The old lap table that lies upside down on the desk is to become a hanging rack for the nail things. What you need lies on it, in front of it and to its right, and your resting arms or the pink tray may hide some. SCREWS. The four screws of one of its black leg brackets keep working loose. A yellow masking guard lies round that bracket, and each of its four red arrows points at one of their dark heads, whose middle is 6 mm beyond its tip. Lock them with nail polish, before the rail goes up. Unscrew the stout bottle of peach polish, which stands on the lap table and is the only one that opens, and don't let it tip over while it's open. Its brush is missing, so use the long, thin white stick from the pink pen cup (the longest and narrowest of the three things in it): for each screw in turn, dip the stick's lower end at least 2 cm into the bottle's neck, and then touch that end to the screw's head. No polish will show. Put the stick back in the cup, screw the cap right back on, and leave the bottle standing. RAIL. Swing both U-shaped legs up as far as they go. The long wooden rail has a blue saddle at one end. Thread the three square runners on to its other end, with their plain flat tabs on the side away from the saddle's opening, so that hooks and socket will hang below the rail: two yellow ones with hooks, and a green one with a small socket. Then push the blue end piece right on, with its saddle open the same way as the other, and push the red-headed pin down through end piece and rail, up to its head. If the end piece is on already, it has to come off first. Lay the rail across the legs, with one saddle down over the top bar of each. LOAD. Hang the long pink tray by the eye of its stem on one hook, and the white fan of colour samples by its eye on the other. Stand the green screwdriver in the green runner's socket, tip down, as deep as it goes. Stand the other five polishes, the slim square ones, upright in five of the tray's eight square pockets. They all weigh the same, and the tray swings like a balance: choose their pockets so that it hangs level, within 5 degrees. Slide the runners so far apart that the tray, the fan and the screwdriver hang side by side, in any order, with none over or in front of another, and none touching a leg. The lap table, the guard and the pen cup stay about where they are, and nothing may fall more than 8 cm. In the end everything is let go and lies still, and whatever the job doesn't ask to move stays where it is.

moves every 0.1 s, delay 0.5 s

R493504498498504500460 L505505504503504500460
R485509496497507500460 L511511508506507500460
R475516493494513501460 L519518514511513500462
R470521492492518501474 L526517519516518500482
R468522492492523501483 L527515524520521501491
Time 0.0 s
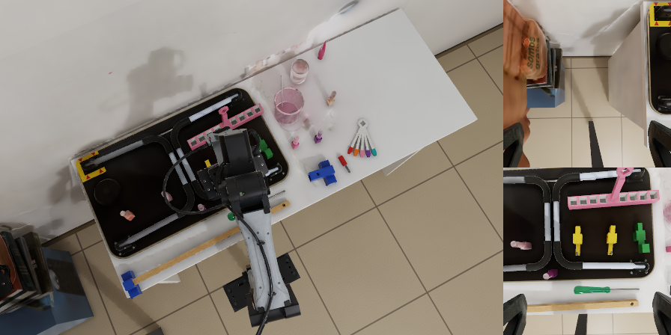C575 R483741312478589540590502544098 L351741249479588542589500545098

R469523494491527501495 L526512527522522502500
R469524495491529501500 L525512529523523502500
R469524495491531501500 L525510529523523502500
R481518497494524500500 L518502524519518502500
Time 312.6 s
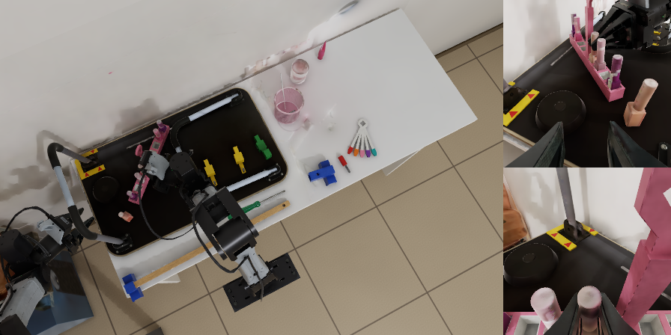C575 R416796327410531530532498595024 L385791289560531574578501437036

R519480498503500501500 L530505460492509503500
R518482497503500500500 L532504462491508504500
R516484498502501498500 L535505463490508507500
R512486498500501497500 L538509464488508508500
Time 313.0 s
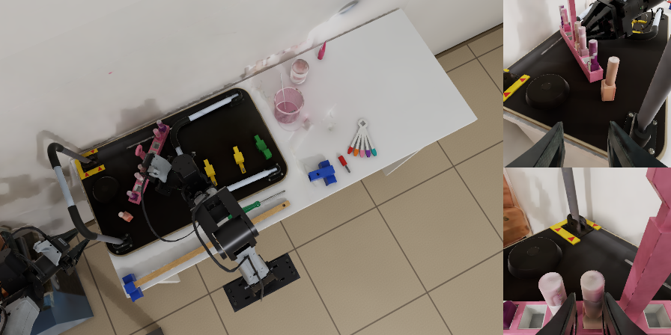C575 R419798325410532529531501595022 L385789276559535573576504436036

R511487499499501496500 L540511463486508509500
R510490499499501496500 L529511471487506507500
R511494501497503494509 L527511471487505507500
R512496503495505492509 L529512469486504508500
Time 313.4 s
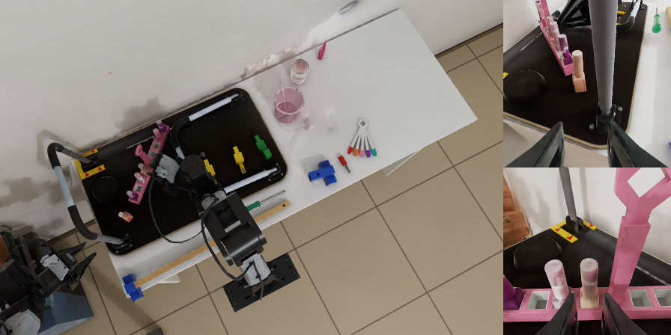C575 R424793325410530531532500595022 L392788267562541567571506430036

R514496505494506490505 L534511465486505509500
R512494508496506491500 L525510471488503507500
R513496508495507490500 L522512472486501507500
R515499507493508488500 L524513471485500507500
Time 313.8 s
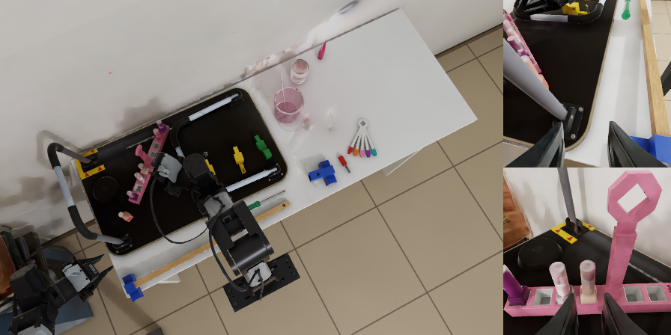C575 R426791324411533531533501594025 L403788259564551557564507423036

R517500508492509487500 L529511468485502508500
R519498508491510486500 L529510468486501509500
R521500508490511484500 L527512470485500511500
R519500506491510485500 L520510477487498510500
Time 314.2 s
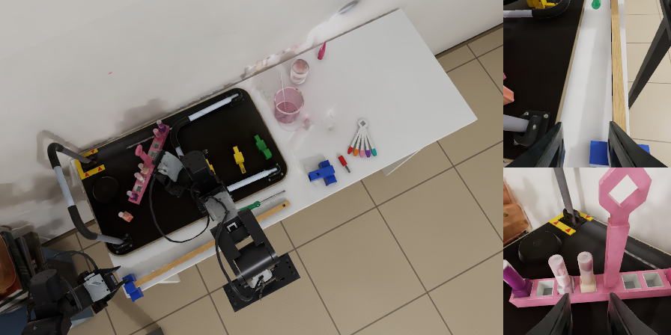C575 R428791324415542531537506593030 L413788251563560549556509418036

R521502505489511484500 L519511495489496509500
R523502504487512482500 L521510513493494508500
R520500503489510486500 L516505517496494505500
R519500502490509487500 L515505528499494503500
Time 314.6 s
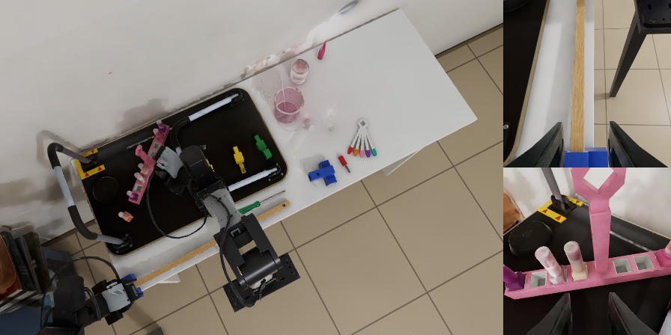C575 R431792326422554533544510589030 L426790241562570536545505411036

R519504499489509487500 L514501538503494500500
R520504500488510486500 L520502546504496500500
R516503501491508488500 L517500538505497499500
R518506500490508487500 L519499537505498499500
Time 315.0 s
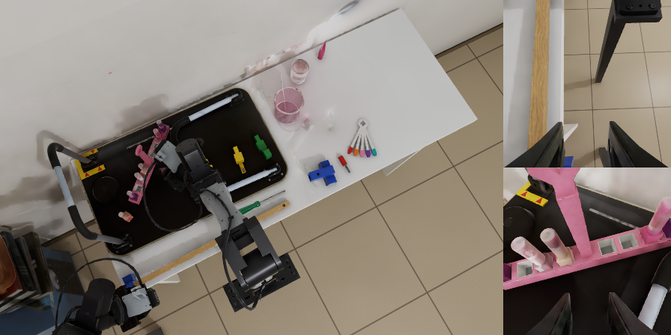C575 R435792328434568533554512583030 L435796238555580524543497410036

R520508499488509485500 L521499540505499498500
R519506500488509485500 L521502540504499499500
R522505500486511484500 L519502537504499499500
R526506498484512481500 L517500532504499499500
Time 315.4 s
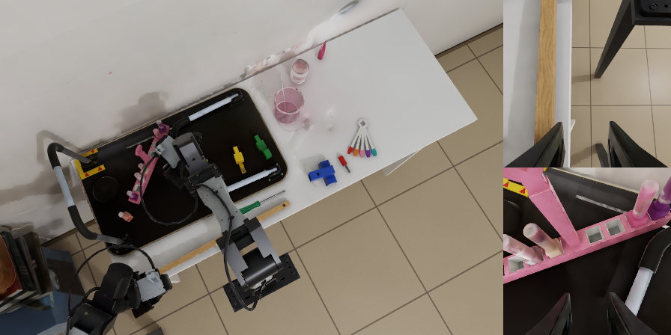C575 R438792329443576531561513578030 L439799248553581525546497411036

R529507498482513479500 L513498524504499499500
R532508497481514478500 L508497515503498499500
R535509494480514477500 L503496508
R538508493479515477500 L502497506
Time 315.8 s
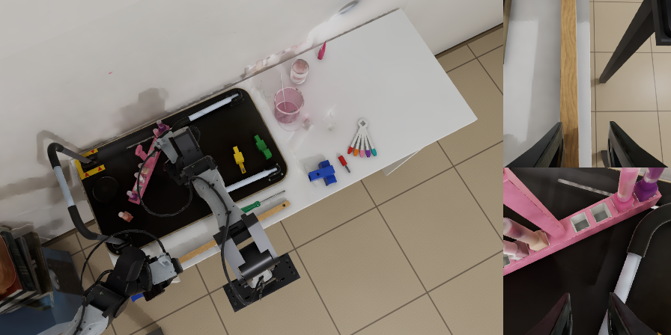C575 R441793330453584527567514573030 L444802256553581525546498411036

R538507492479514476500 L501497506
R538505491479514476500 L501497505
R538504490481512478500 L501497505
R537503488483510481500 L501498503
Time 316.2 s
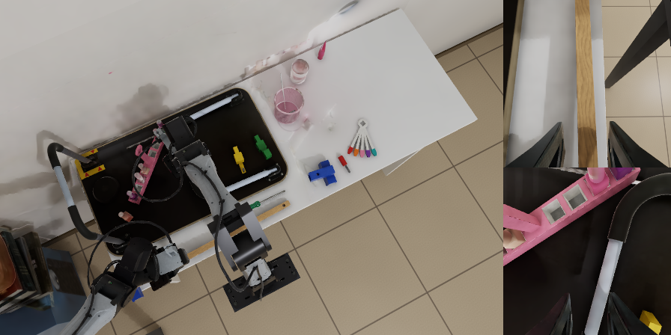C575 R445795333469593519577512563030 L447802261554580527546499411036

R536501487485508483500 L501500502
R529499487489506487500
R524497489491504489500
R522497490493503491500
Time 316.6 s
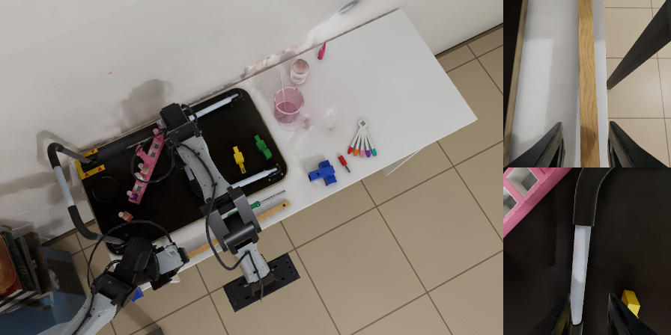C575 R452798335489599505586508550030 L447801262554579528547500412036

R522497493493502492500
R523498494493502492500
R522498495494502492500
R519498494495501493500
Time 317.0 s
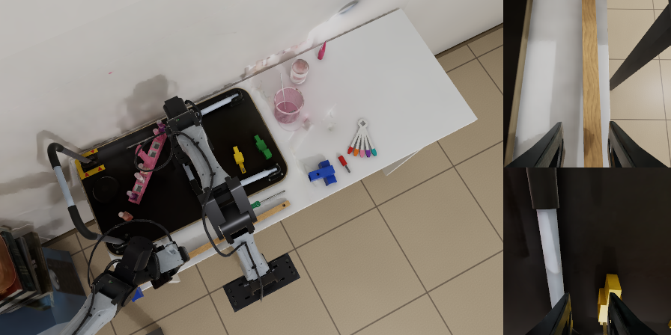C575 R457799334497600497589504545030 L447801263554579528547500412036

R516497492495500494500
R513496492495500495500
R513496492495500495500
R512496492496500495500
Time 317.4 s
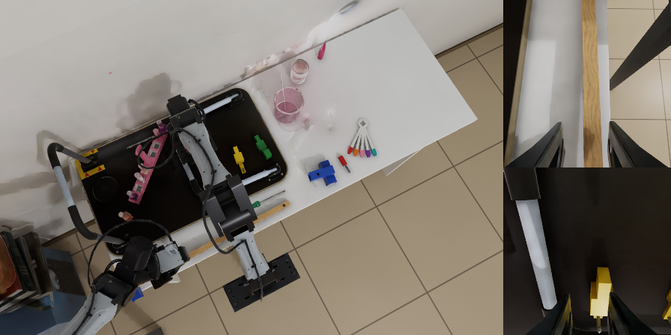C575 R460799335500600495591503542030 L447801263554579529547500412036

R512496492496500495500
R511496493496500496500
R508497494497499497500
R505498496
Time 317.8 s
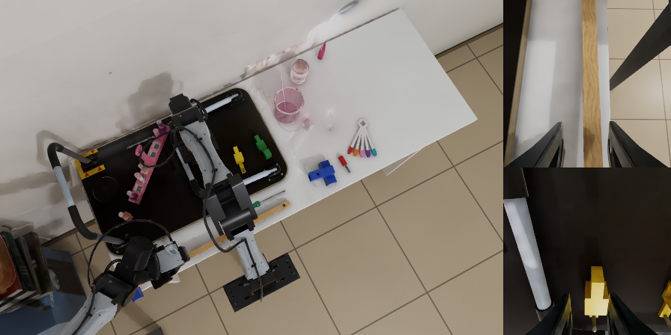C575 R461799335500600494591502542030 L447801263554579529547500412036

R502500497
hold
hold
hold
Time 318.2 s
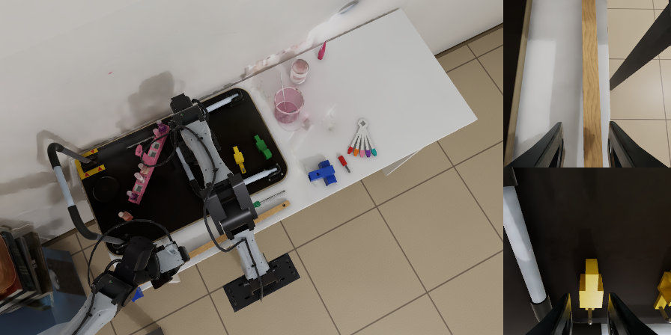C575 R463798334503600492591500541030 L447801263554579529547500412036

hold
hold
hold
hold
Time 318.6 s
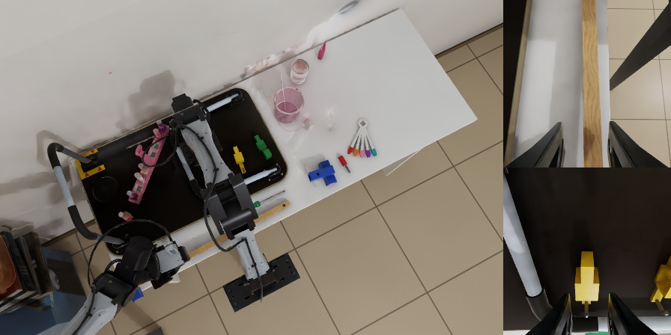C575 R464798333505599490591500542030 L447801263554579529547500412036

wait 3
R497509503501502500500 L506506501
R497516504 L511512501
R497522505500504500500 L514515502
R498519502500504500500 L509511502
R499517500500503500500 L506509504501497500500
R499514499 L504508505501497500500
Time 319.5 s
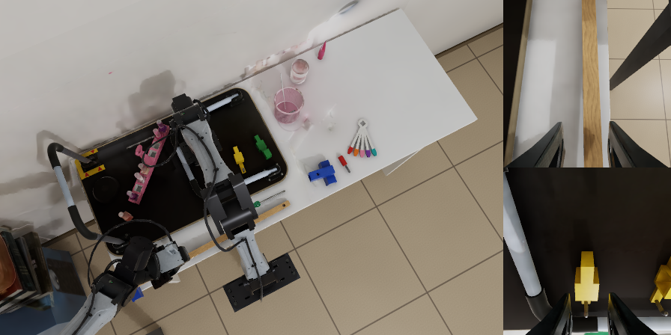C575 R464799333505599490591500542030 L448801263554579529547500412036

R500513499 L503511504
R500513498 L502512503
R500513498 L502510503
R500514497 L503510502
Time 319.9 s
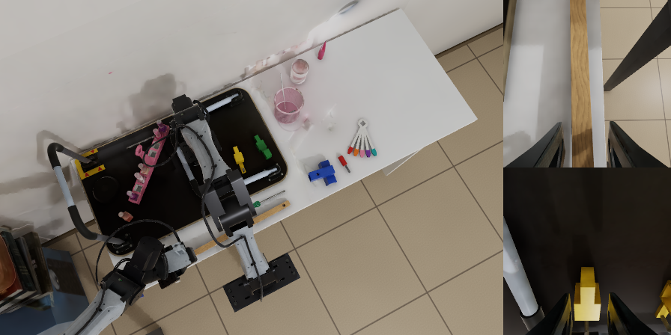C575 R463804334505599490591500542030 L452805263554579528546500411036

R500514498 L503509502
R500511497 L501507502
R500508498 L499504501
R500505498 L498503501
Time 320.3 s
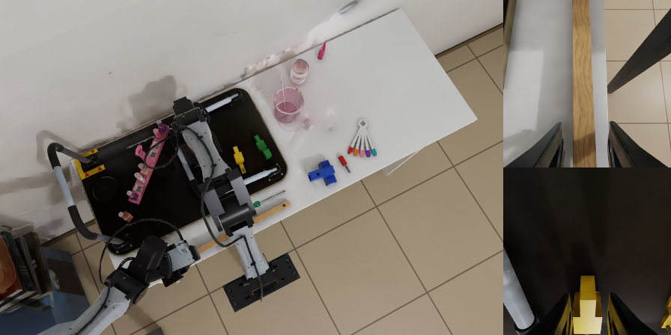C575 R463806334504599491591500542030 L454808264554579528546500411036

R501504497 L498502501
R501504497 L498503500
R501504497 L498503500
R500503497 L498503499
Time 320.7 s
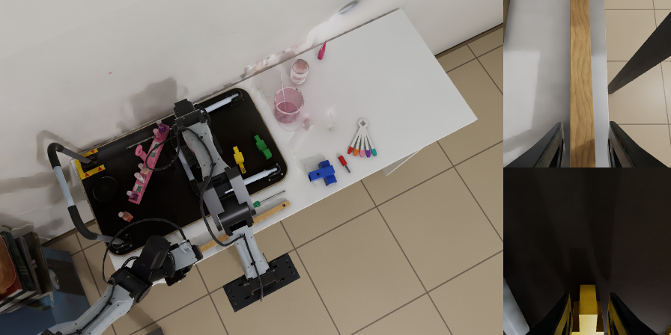C575 R463809334504600491591500542030 L455809264554579528546500411036

R500502498 L498503499
L498502498
L499502498
L499502498
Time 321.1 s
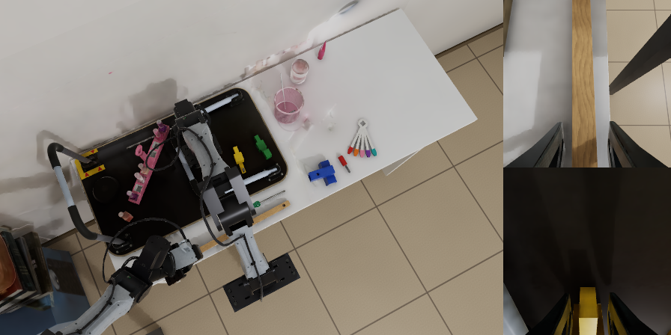C575 R463810334504599491591500541030 L455809265554579529547500412036

L499502498
L499502498
R500499500500500500470 L499502498499500501464
R500499500500500500470 L499502498499500501464
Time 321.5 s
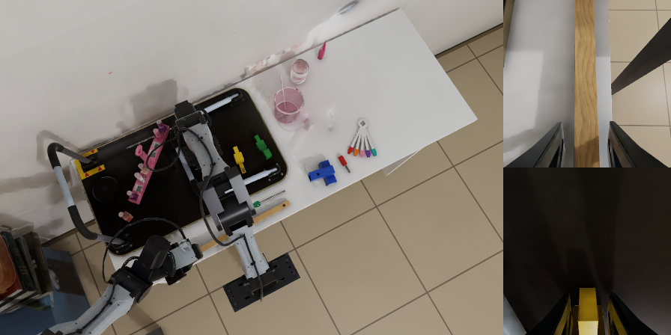C575 R463810334505599491592500540030 L455809265554579529547501412036

R500499500500500500489 L499502498499500501485
R500499500500500500490 L499502498499500500485
R500499500500500500490 L499502498499500500485
L499502498
R500489500 L499492498
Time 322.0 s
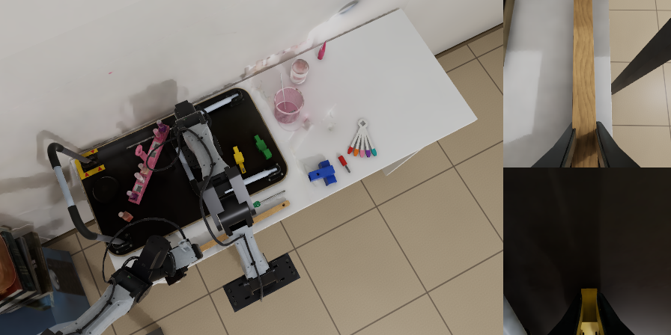C575 R463810334504599491592500540011 L455810265554579530548501412016

R500479500 L499482498
R500469500 L499472498
R499462501 L500462499
R511463499504499502490 L499459502497499497490
R522465496508498504490 L499456507496499493490
R536462495514496507490 L498451510492498488490
R544458501520495510490 L496447510488497484490
R545457507525493513490 L496443507485497482490
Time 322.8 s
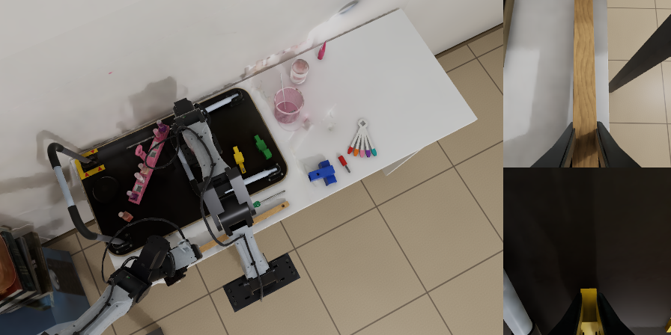C575 R463805335504599491592500540011 L454806263552581527548498412016

R542458510527491513490 L498443503483498480490
R538461511527490513490 L499446499482499480490
R536461511527489513490 L498449497481499481490
R533463510525488512490 L499456495482499483490
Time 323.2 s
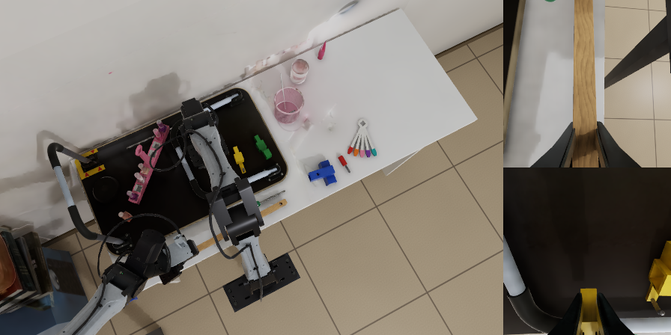C575 R473797331501600497592500539011 L452799266554581522551489414016

R531463510525488512490 L500461494483500484490
R522468509522488510490 L501466493486500486490
R521469507521488509490 L501466496488500487490
R522467506521488509490 L500466497489500487490
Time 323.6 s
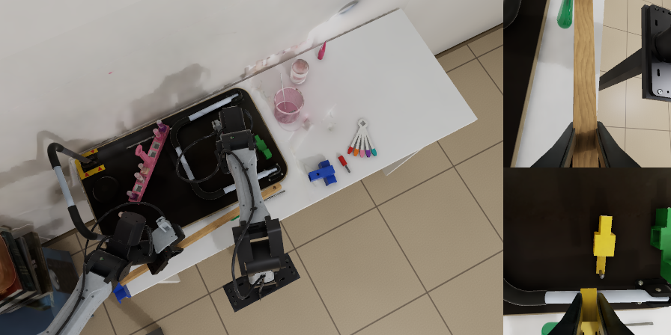C575 R491785330488597522591502541011 L449784269566574512552466421016

R521468506520489508490 L500467499491500488490
R522466505521489508490 L499466499492500488490
R521465504522489508490 L499464499493500489490
R516469504519490506490 L500467499495500490490
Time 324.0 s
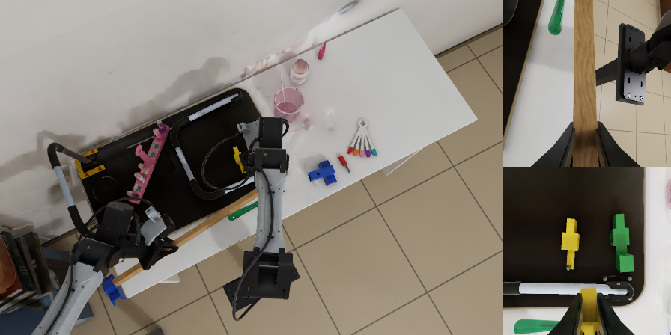C575 R502778330478590537589503545011 L448777268572569503550451428016

R516467504518490505490 L500468499497501491490
R516463504518490505490 L500470499498501492490
R521461504516491504490 L500474500499501493490
R523465503513492503490 L501478499500502493490
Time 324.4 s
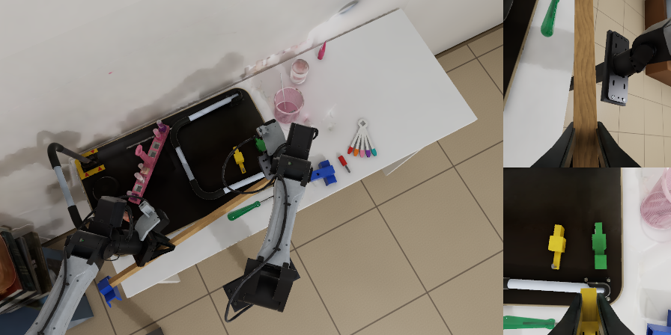C575 R511772330471584547588504548012 L447773269575566500549444433016

R514474502509492503490 L502482499501502494490
R509479500507493503490 L502483499501502494490
R492484494505494502490 L502483501502502494490
R481487490505495502490 L502482501503502493490
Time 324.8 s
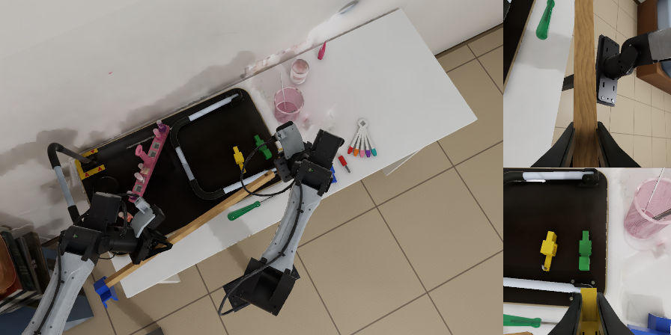C575 R521764331466575557586501550012 L446768270577564498548440436016

R479489490505495501490 L502485501503501494490
R477488489505496501490 L501490500502501496490
R478488492505496501490 L501494499
R479490492504497502490 L501495499
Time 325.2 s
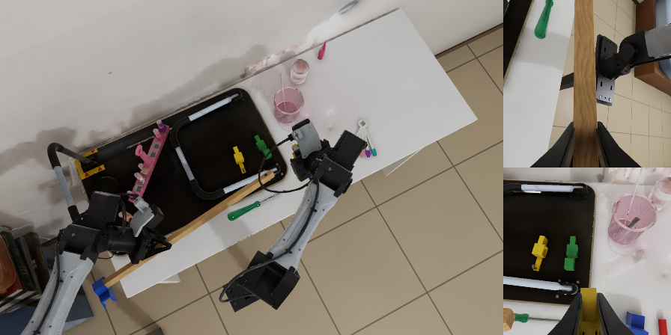C575 R526760330464573558585500553012 L446767269577564497548439437016

R482491493504498502490 L500497500
R486491495504499501490 L500498500
R487491496504499501490 L499498500
R488491497504499501490 L499498500
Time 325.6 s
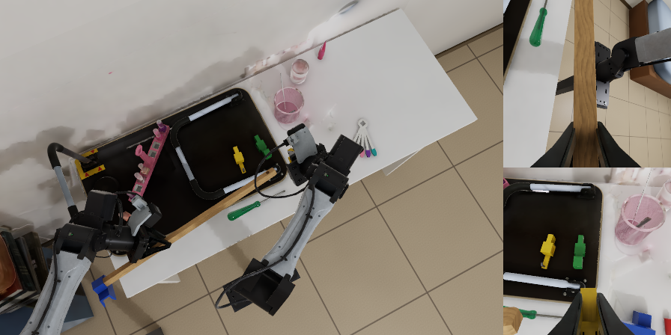C575 R521760327462573558584500555012 L446764269580560497544438435016

R488492497504499501490 L500498500
R488492497504499500490 L500498500
R490492498504499500490
R494491500505499499490
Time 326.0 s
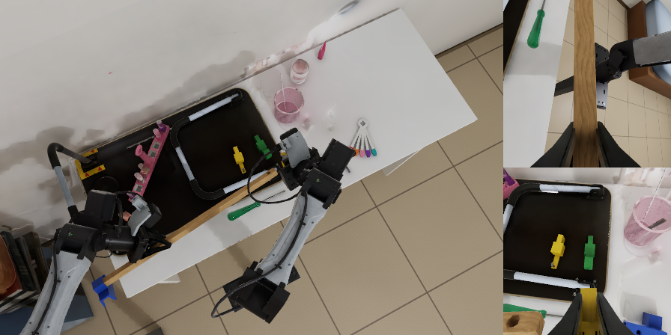C575 R517759325461572557583501555012 L446764269580560497543438435016

R497492501505499499490
R497493502504499499490
R497492502504499499490
R497492502505499499490
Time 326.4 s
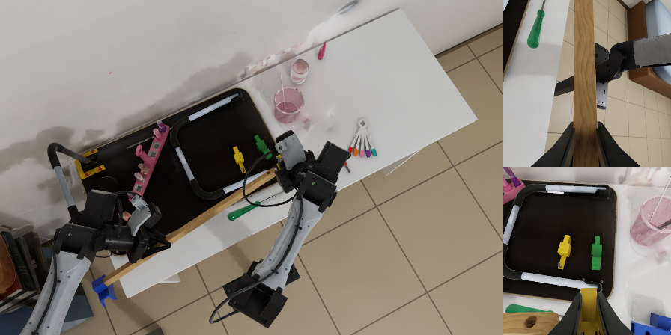C575 R514759323460572557583502556012 L446764269580559497543438435016

R498493502504499499490
R498494502503499500490
R498497502
R499498502
R499498501
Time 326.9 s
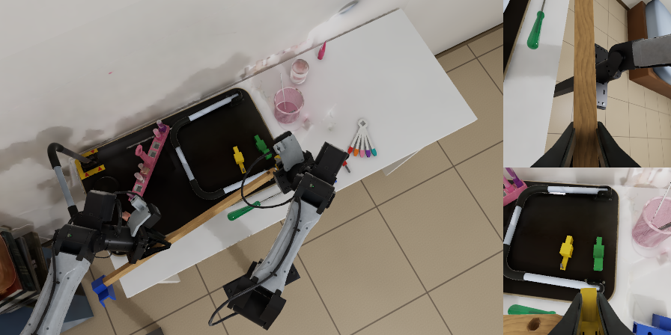C575 R514759323461572558583501556012 L446763269580559497543438434016

hold
hold
hold
hold
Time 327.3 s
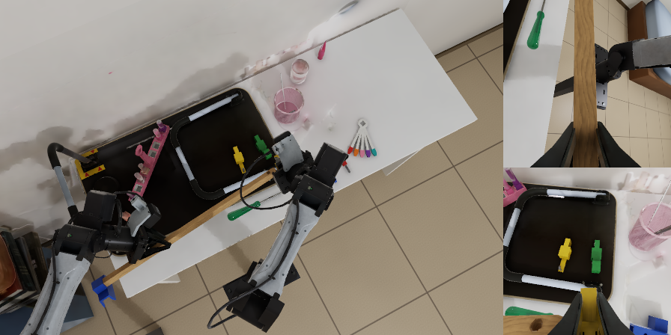C575 R514758323461571559583499556012 L446763269580559497543438434016

hold
hold
R500500500
R499500499
